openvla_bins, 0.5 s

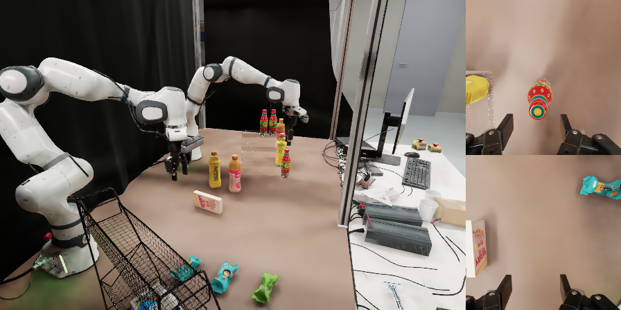R -217 83 1175, -1 92 39, -51 33 -79, 60. L 319 -73 1662, 0 92 38, -1 38 -92, 60. Camera 805, 0 -92 -39

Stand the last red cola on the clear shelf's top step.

128 128 128 128 128 128 175 127 156 140 128 128 128 173
